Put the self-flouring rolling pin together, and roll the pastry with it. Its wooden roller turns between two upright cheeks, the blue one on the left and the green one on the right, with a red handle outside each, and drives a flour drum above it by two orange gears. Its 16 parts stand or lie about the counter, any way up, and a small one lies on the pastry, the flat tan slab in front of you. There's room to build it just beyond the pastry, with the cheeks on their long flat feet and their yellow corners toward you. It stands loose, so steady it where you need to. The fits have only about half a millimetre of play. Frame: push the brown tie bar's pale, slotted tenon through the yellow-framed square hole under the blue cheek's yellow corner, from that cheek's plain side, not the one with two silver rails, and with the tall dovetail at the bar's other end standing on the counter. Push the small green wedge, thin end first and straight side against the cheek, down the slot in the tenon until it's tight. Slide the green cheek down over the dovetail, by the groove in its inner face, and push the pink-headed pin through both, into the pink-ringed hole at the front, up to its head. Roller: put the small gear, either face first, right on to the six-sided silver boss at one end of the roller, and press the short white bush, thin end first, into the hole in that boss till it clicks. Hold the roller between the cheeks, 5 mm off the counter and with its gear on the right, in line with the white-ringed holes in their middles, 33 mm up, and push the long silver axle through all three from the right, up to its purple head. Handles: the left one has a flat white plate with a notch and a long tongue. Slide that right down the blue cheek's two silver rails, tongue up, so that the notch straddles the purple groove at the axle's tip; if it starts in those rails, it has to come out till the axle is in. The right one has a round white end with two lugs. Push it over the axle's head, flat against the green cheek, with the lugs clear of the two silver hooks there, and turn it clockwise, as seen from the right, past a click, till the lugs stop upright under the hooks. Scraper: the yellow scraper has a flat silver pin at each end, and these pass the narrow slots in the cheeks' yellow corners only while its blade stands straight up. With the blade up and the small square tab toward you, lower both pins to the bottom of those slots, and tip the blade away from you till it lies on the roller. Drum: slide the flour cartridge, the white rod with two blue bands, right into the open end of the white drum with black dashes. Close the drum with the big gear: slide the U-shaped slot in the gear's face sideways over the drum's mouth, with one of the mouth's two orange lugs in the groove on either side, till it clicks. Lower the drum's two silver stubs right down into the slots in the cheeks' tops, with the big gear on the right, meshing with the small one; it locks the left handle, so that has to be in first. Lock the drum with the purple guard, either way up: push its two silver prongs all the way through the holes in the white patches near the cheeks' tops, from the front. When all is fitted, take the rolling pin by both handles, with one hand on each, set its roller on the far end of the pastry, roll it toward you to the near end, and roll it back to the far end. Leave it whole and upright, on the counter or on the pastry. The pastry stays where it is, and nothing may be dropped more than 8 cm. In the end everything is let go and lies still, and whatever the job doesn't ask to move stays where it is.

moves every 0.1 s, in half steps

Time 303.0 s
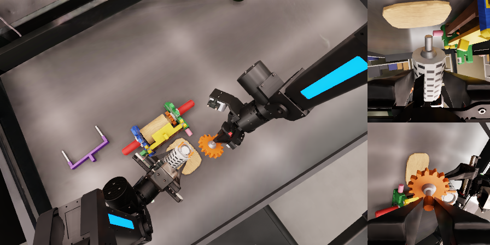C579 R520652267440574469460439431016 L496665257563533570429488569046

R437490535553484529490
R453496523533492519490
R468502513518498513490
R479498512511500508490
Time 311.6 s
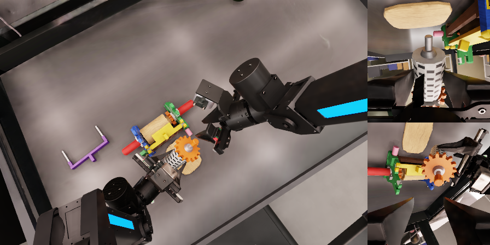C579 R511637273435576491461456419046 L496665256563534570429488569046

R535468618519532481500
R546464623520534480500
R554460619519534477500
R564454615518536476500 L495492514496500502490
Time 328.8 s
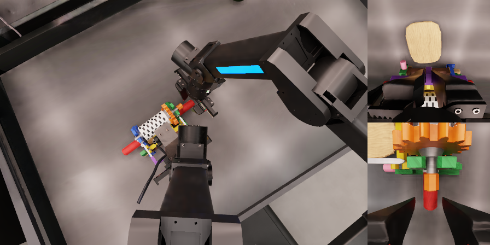C579 R503679296479597484440500580042 L496668257484597520420499440010

R490528497
R491524498
R490514503
R491508506
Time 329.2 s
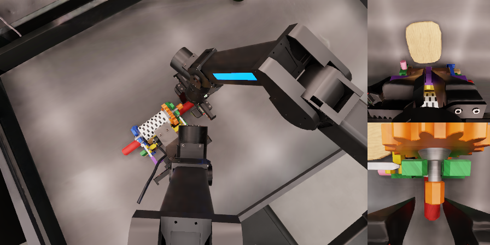C579 R503683295479597484440501580042 L496668257484597520420499440010

R492502504
R495498504
R495498504
R496498505
R496498505
R496498505
R498498503
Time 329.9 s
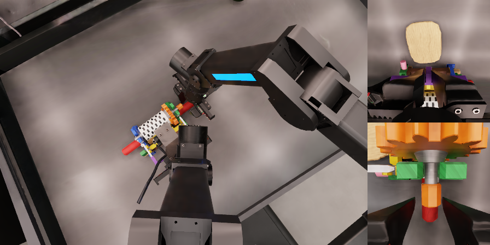C579 R502684296479597485440500580042 L496668257484597520420499440010

hold
hold
hold
R500500500500500500460
R500500500500500500460
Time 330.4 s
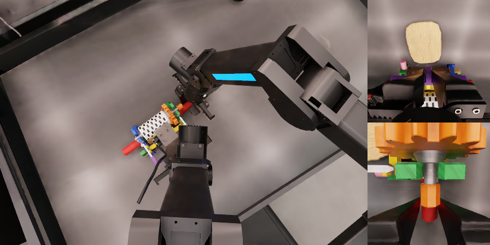C579 R502684296479597485440500580026 L496668257484597520420499440010

R500500500500500500475
R500500500500500500478
R500500500500500500478
R500500500500500500478
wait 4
L499500502
L498500503497500498491
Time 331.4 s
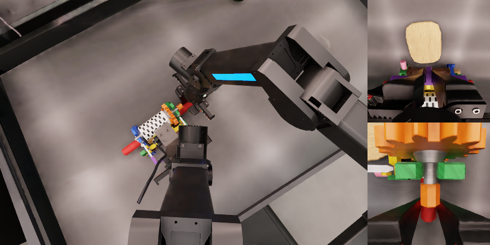C579 R502684296479597485440499580023 L496668257484597520420499440010

L495500506
L494502505
L493504502
L492504504
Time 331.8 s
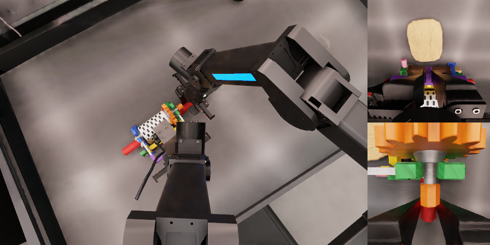C579 R502684296479597485440499580023 L496667258485597519420500440010

L491504506
L492504507
L490504510
L489504512
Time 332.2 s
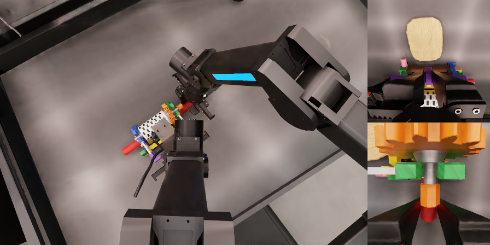C579 R502684296479597485440499580023 L495668259486597519420500440010

L487502510
L488502509
L492502507
L494502505
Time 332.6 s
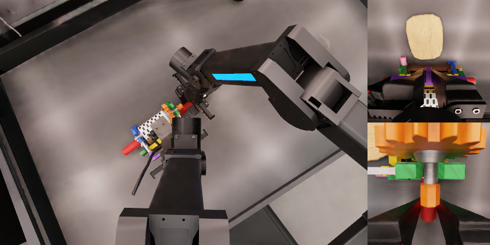C579 R502684296479597485440499580023 L494668260486597519420500440010

L495502504
L495502504
L494502505
L495502504
hold
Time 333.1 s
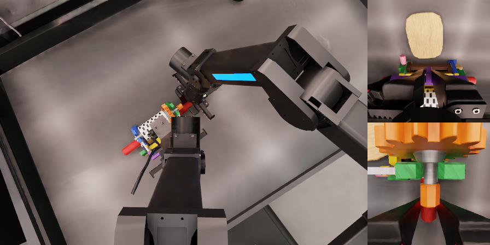C579 R502684296479597485440499580023 L494668261485597519420500440010

hold
hold
L496500502
L495500504
L492500507
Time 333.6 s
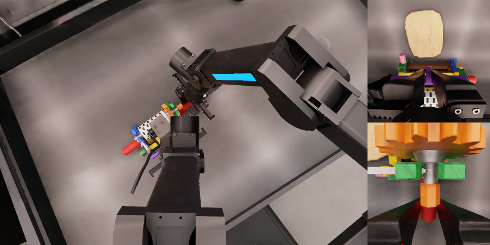C579 R502684296479597485440499580023 L493668262485597520420500440010

L491500508
L491500508
L491500508
L492500507
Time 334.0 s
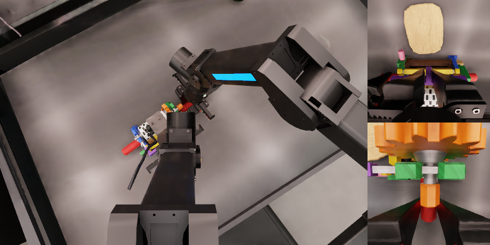C579 R502684296479597485440499580023 L491668264485597520420500440010

L494500505
L496500502
hold
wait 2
L498500499500502500514
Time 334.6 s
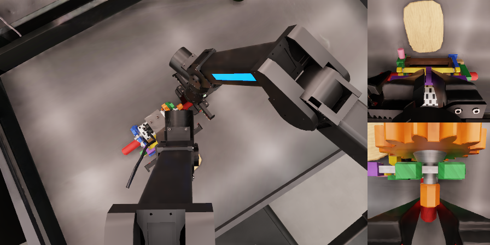C579 R502684296479597485440499580023 L490668265485597520420500440011

L497500500498502499512
L495500506498502499509
L497502508
L495504506
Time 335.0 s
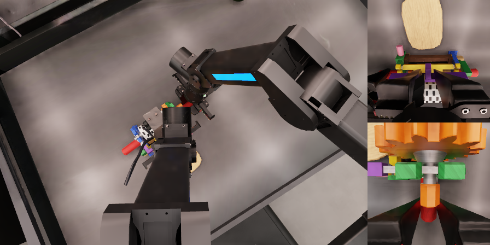C579 R502684296479597485440499580023 L489668266484597519419499441021

L493504510
L493502512
L494502511
L498504506
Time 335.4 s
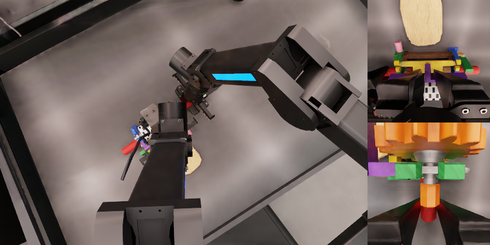C579 R502684296479597485440499580023 L487668268485597519419499441021

L497502508
L497500508
L497500508
L497500508
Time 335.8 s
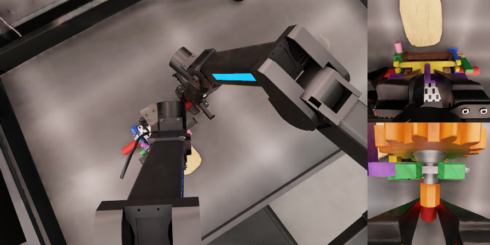C579 R502684296479597485440499580023 L487668268486597518419499442021

L497500508
L497498508
L497498508
L497498508
L497498508
L500498507
L498498506
L498498506
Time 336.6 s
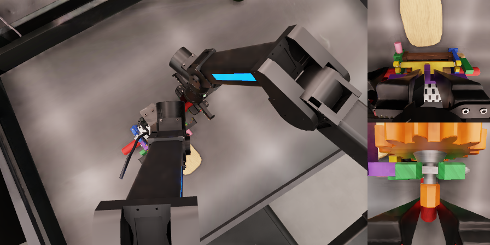C579 R502684296479597485440499580023 L487668268486597518419499441021

L498498506
L499498504
L499498504
L499498504
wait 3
L499500502
L498500499
hold
hold
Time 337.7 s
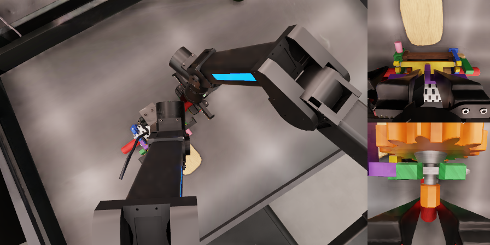C579 R502684296479597485440499580023 L487668269486597519419499441021

hold
hold
hold
L502490497
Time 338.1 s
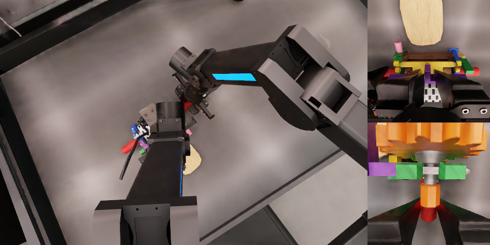C579 R502684296479597485440499580023 L487668269486597519419500441021

L505482496
L502466491496504499500
L498454489494512498500
L485450487489532494507
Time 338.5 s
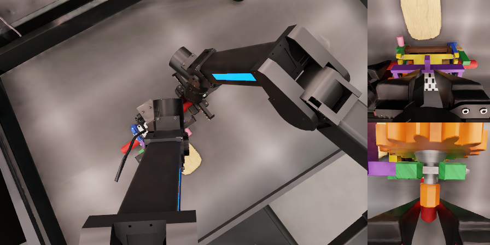C579 R502684296479597485440499580023 L485661270485596522416500445023

L475454479483550490507
L473466463477570483507
L474468461477582481500
L473470465485588479506
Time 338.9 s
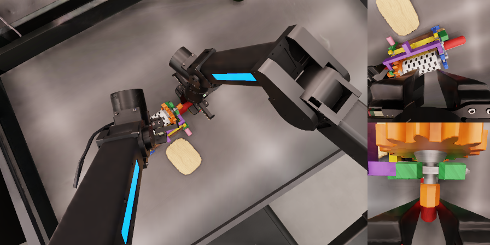C579 R502684296479597485440499580023 L475653270495598521403500475031

L477472463491590476505
L479500465498588476507
L479524467503586475505
L482560464511586476500
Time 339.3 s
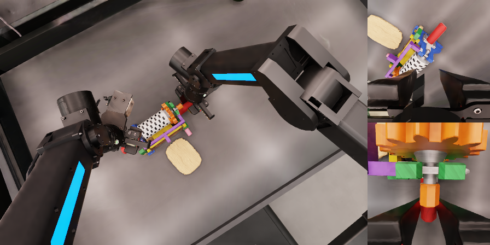C579 R502684296479597485440499580023 L461652269513596523405506532039

L484580458516584475500
L487584461524578478500
L492578464530574480500
L504572471526560482500
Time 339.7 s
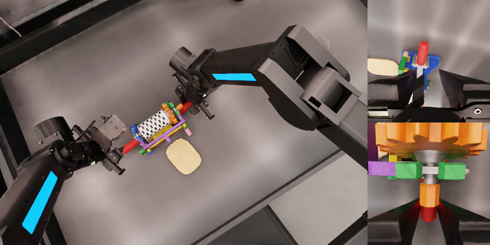C579 R502684296479597485440499580023 L451668264528592529429500570039

L515568473520546483500
L531550478510528483500
L540534482501514481500
L541514488499508482500
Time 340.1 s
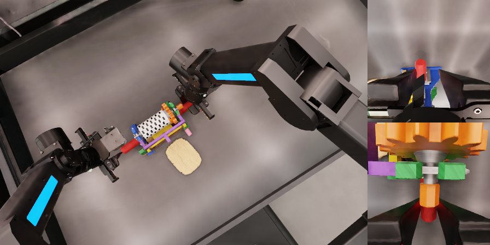C579 R502684296479597485440499580023 L448676263532589531440494580039

L542506486497504480500
L542502484495504479500
L542502484494504481500
L541502481494502481500
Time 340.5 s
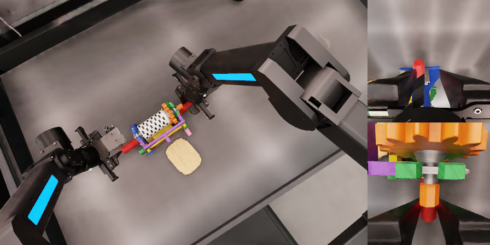C579 R502684296479597485440499580023 L448677264532589532441492580039

L543502479493502480500
L535502483495502484500
L522500491497502490500
L511500498
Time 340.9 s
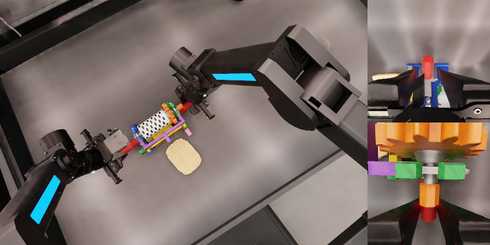C579 R502684296479597485440499580023 L453677262539587530441499581039

L507500498
hold
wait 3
L505506504
L510512507
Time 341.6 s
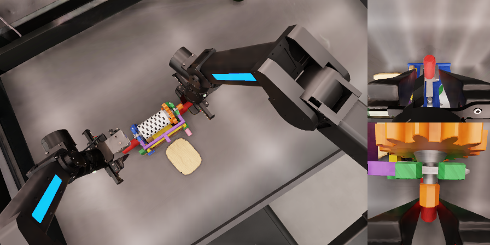C579 R502684296479597485440499580023 L454677262540587530442499581039

L512524511
L511530516
L509528514
L508524513
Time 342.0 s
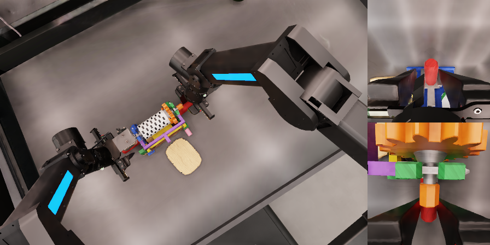C579 R502684296479597485440499580023 L457683263541587529442500582039

L503516510
L500510507
L497504508
L496502505
